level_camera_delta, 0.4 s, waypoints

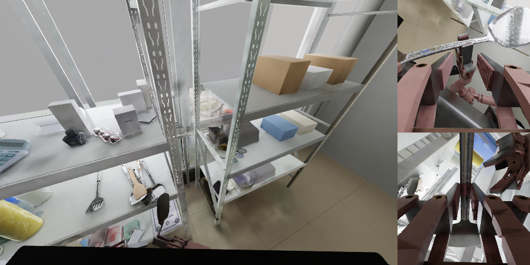R -147 612 150, -96 3 29, -20 -79 -58, 14. L -188 585 117, 85 37 38, 14 -85 52, 35. Base. Camera 811, 0 61 79, 100 0 0

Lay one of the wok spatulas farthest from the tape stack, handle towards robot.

R502502500414503525486 L499492495501500499501 B500500500
